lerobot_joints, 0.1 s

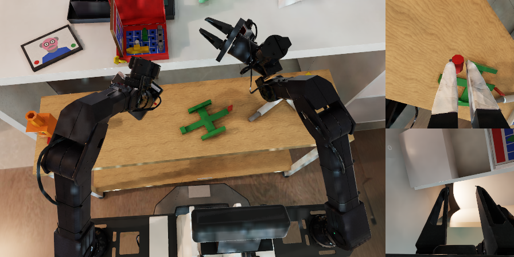R joints 23 141 -84 -72 33 124, 515 -14 159, 52 82 25, -21 40 -89, 31. L joints -23 128 -78 18 2 -71, 416 160 -48, 43 -11 -89, 65 -65 40, 11. Camera 6 55 705, 38 -3 -93, -6 -100 0
{"right_j1.pos": 22.8, "right_j2.pos": 140.7, "right_j3.pos": -84.4, "right_j4.pos": -72.4, "right_j5.pos": 33.5, "right_j6.pos": 124.1, "right_grip.pos": 31, "left_j1.pos": -22.9, "left_j2.pos": 127.6, "left_j3.pos": -77.8, "left_j4.pos": 17.7, "left_j5.pos": 1.9, "left_j6.pos": -71.3, "left_grip.pos": 11}

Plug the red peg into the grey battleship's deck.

{"right_j1.pos": 22.8, "right_j2.pos": 140.7, "right_j3.pos": -84.4, "right_j4.pos": -72.4, "right_j5.pos": 33.5, "right_j6.pos": 124.1, "right_grip.pos": 32, "left_j1.pos": -23.7, "left_j2.pos": 125.3, "left_j3.pos": -76.1, "left_j4.pos": 12.4, "left_j5.pos": 5.4, "left_j6.pos": -64.8, "left_grip.pos": 0}
